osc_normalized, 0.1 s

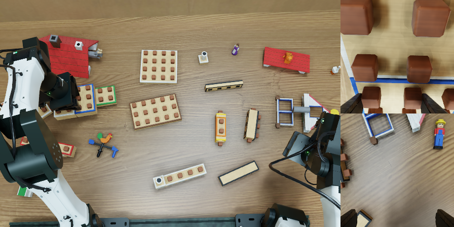R 189 -318 172, 37 -20 -91, -49 -87 0, 64. L 377 314 83, 0 -24 -97, 99 16 -4, 45. Camera 34 36 906, 34 -1 -94, -3 -100 0

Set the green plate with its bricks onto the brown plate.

[0.000, 0.000, 0.000, 0.000, 0.000, 0.000, -0.39, -0.063, -0.046, 0.042, 0.009, 0.013, -0.079, 1.00]
